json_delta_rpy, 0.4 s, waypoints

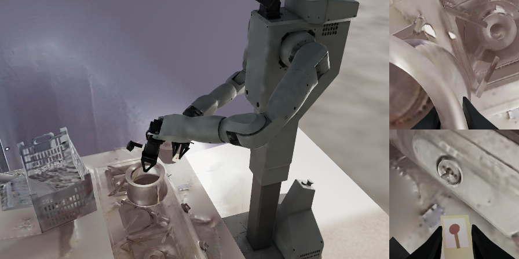R 487 -76 153, 50 46 -73, 66 -75 -2, 31. L 680 117 276, 33 -1 -94, -34 -93 -11, 21. Base. Head 0 54. Camera 894 1451 1393, -26 -78 -56, -95 31 0

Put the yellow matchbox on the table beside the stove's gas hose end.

{"right": {"position": {"x": 41.8, "y": -69.4, "z": 35.3}, "rotation": {"roll": -4.0, "pitch": 4.1, "yaw": -8.3}, "grip": 0.29}, "left": {"position": {"x": 7.1, "y": -47.7, "z": 1.7}, "rotation": {"roll": -0.5, "pitch": -0.1, "yaw": -0.1}, "grip": 0.19}}
